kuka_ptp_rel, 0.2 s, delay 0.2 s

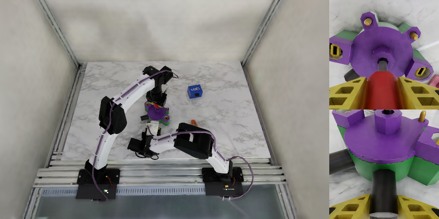R joints 76 124 70 -21 63 74, 251 37 25, 89 -14 -43, -15 -99 0, 26. L joints -38 130 127 -84 0 -16, 346 19 118, 3 -3 -100, -41 -91 2, 30. Camera -171 -4 943, 51 -2 -86, -1 -100 1

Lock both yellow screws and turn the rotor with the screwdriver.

R: GRIP(0.0)
L: PTP_REL {A1 -0.03, A2 0.98, A3 0.61, A4 -0.37, A5 -0.21, A6 -0.02}
L: GRIP(0.0)
